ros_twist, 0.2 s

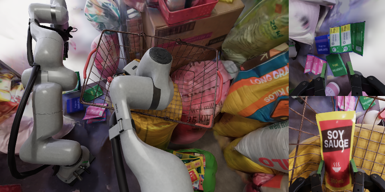R 406 140 437, -12 24 -96, 74 67 7, 54. L 426 761 252, -53 -22 -82, 61 57 -55, 43. Camera 184 -80 1122, 34 25 -91, 59 -81 0

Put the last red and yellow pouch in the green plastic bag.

right_twist: {linear: {x: 0.045, y: -0.108, z: 0.185}, angular: {x: 0.03, y: 0.03, z: -0.05}}
right_gripper: {position: 0.015}
left_twist: {linear: {x: 0.000, y: 0.000, z: 0.000}, angular: {x: 0.00, y: 0.00, z: 0.00}}
left_gripper: {position: 0.042}
